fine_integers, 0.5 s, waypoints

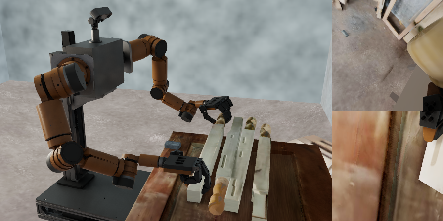R 608 -398 38, 13 11 -99, -87 49 -5, 47, tips -88 -69 152, -111 -133 149, -85 -149 148, -37 -90 44, -19 -109 36. L 578 361 48, 38 -20 -90, 92 4 38, 39, tips -100 72 151, -105 126 150, -72 132 147, -37 90 42, -18 109 35. Camera 934 -1680 870, -32 88 -34, 94 34 0
60787,-39763,3758,-15016,25661,530,4655,-8829,-6919,15233,-11141,-13308,14912,-8540,-14934,14769,-3691,-9017,4354,-1879,-10915,3552,57794,36140,4764,19122,19198,1866,3920,-9973,7242,15091,-10457,12607,15025,-7175,13245,14720,-3684,9035,4234,-1834,10928,3549

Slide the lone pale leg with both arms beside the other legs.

60427,-39811,5133,-15023,25625,517,7532,-9421,-6879,15337,-12105,-14706,15572,-9949,-16951,15291,-3703,-9027,4338,-1919,-10937,3473,56764,36124,5703,19120,19196,1873,7465,-9784,6885,15377,-12154,14848,15550,-9638,16653,15255,-3705,9048,4196,-1867,10944,3475
